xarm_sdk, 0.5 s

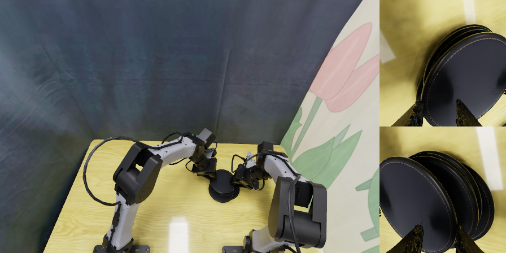R 261 -204 59, 16 46 -88, -27 -84 -48, 30. L 289 -109 56, -13 -46 -88, -21 -85 48, 30. Camera -116 -5 816, 68 -1 -74, 0 -100 1
right.set_servo_cartesian([261.4, -204.2, 59.1, -151.2, -0.5, -17.9])
right.set_gripper_position(276)
left.set_servo_cartesian([289.1, -108.9, 55.9, 151.3, 0.7, -13.9])
left.set_gripper_position(272)

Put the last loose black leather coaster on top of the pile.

right.set_servo_cartesian([260.6, -207.2, 59.2, -148.5, 0.0, -17.0])
right.set_gripper_position(278)
left.set_servo_cartesian([283.2, -127.7, 61.3, 149.2, 0.6, -17.0])
left.set_gripper_position(268)
